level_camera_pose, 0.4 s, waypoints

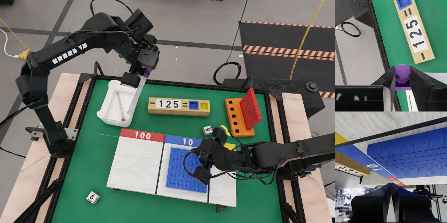R 107 686 188, -67 65 37, -47 1 -88, 0. L -61 578 460, 40 90 16, -35 31 -89, 16. Camera 824, 2 89 45, 100 -2 0
R527671297433565537453501412000 L485645365540590516465531411016

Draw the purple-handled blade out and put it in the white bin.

R527672297432563538452500412000 L468668372517597518447525419000
